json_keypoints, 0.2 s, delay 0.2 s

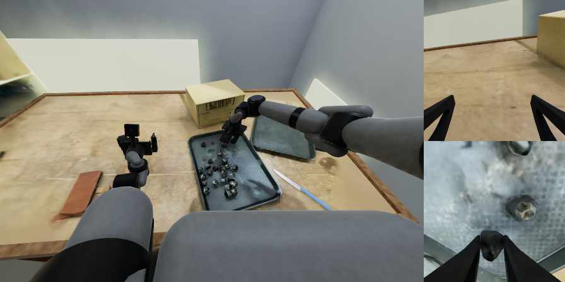R 566 -49 32, -2 -3 -100, 52 85 -3, 26. L 502 355 131, 98 15 -12, 13 -98 -15, 89. Base. Camera 64 62 550, 69 0 -72, 0 -100 0
{"right": {"points": [567.6, -45.4, 151.5, 553.4, -68.4, 32.3, 577.7, -28.9, 30.8]}, "left": {"points": [384.4, 337.7, 145.5, 509.2, 301.9, 122.6, 495.2, 408.8, 139.3]}, "base": [0.0, 0.0, 0.000]}

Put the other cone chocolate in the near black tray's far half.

{"right": {"points": [568.8, -44.4, 140.0, 559.9, -59.1, 20.4, 574.2, -35.7, 19.6]}, "left": {"points": [384.4, 337.7, 145.1, 509.3, 301.9, 122.4, 495.2, 408.9, 139.0]}, "base": [-0.3, -0.2, 0.000]}
